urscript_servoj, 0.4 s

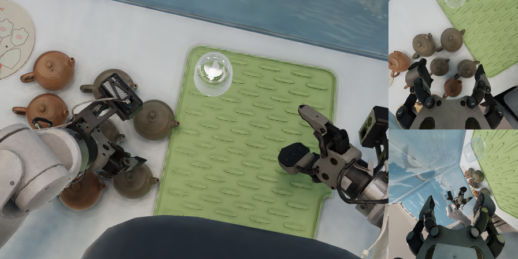R joints -90 -87 100 -108 1 38 66, 399 -94 181, 50 83 -24, -47 3 -88, 98. L joints 94 -56 -77 -127 59 -6 -70, 337 185 111, 42 -29 -86, -57 -82 0, 103. Camera 179 18 1012, 22 5 -97, 22 -98 0
servoj([-1.5730, -1.5227, 1.7401, -1.8877, 0.0099, 0.6605, 1.1474]) # right
rq_move(48) # right
servoj([1.6368, -0.9853, -1.3419, -2.2128, 1.0237, -0.1015, -1.2268]) # left
rq_move(37) # left

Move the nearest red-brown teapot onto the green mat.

servoj([2.1556, -0.8278, -1.6572, -2.3424, 0.9838, -0.2137, -0.9502]) # left
rq_move(35) # left
